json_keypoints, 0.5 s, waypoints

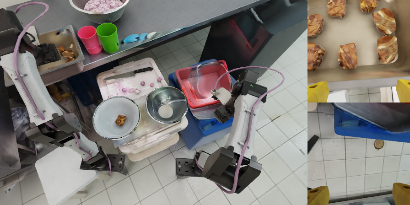R 211 -330 182, 15 -13 -98, 56 -80 19, 60. L 321 421 362, 53 29 -79, 46 -89 -2, 66. Camera -100 -28 840, 46 3 -88, 6 -100 0
{"right": {"points": [193.5, -314.7, 299.2, 188.7, -298.1, 173.9, 233.7, -362.5, 189.2]}, "left": {"points": [257.3, 385.7, 456.8, 341.0, 382.9, 360.9, 301.9, 458.9, 362.6]}}

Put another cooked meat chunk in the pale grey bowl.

{"right": {"points": [193.4, -314.6, 299.2, 188.6, -298.1, 173.9, 233.5, -362.2, 189.1]}, "left": {"points": [288.0, 428.9, 446.2, 366.7, 426.3, 345.9, 322.6, 500.4, 346.4]}}
